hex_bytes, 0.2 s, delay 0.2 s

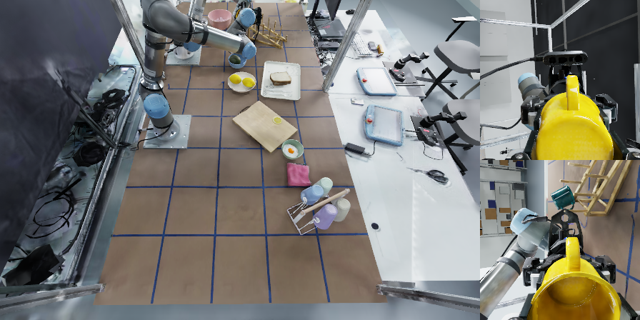R 17 678 1390, -9 42 90, 3 91 -42, 73. L 14 693 1420, 9 -42 -90, -5 -91 42, 66. Camera 1010, 0 87 49, 100 -1 0

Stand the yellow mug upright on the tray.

800800800800800800A048037FB7DF800800800097
